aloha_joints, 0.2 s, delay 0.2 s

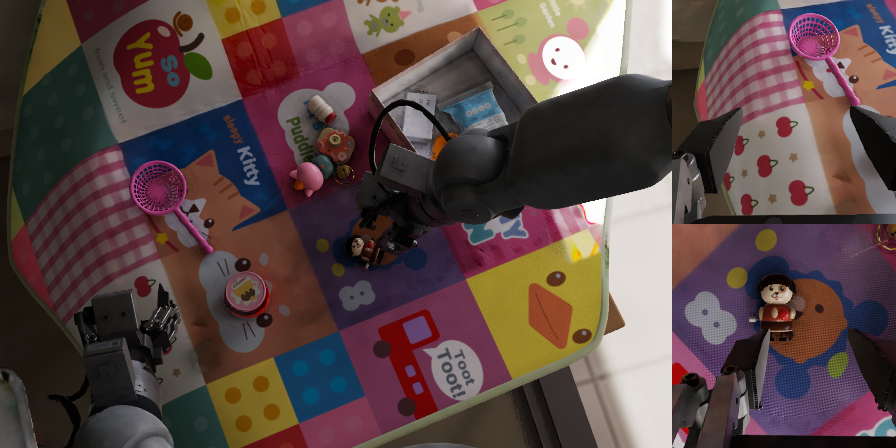R joints 40 55 -115 103 103 -22 9, 439 -135 71, 19 23 -95, 76 -65 -1, 53. L joints 17 -20 53 -126 -83 11 -48, 457 213 160, 73 -13 -67, -19 -98 -2, 73. Camera 131 66 1280, 27 -11 -96, -38 -93 0
[0.295, -0.344, 0.920, -2.203, -1.453, 0.188, -0.835, 0.74, 0.707, 0.954, -2.015, 1.797, 1.791, -0.382, 0.152, 0.54]

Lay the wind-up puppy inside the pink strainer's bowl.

[0.274, -0.307, 0.908, -2.199, -1.464, 0.218, -0.778, 0.75, 0.656, 0.978, -1.990, 1.812, 1.837, -0.350, 0.241, 0.54]
